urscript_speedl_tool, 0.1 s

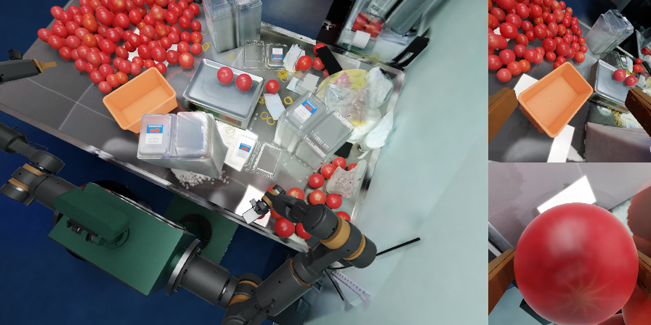R 51 1044 55, 0 100 0, 84 0 54, 67. L -644 618 488, 38 62 69, 90 -41 -13, 72. Camera 1080, -1 96 26, 100 1 0

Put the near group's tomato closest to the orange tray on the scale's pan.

speedl(in_tool([0.000, 0.000, 0.000, 0.00, 0.00, 0.00]), a=5) # right
rq_move(36) # right
speedl(in_tool([0.000, 0.000, 0.000, 0.00, 0.00, 0.00]), a=5) # left
rq_move(0) # left
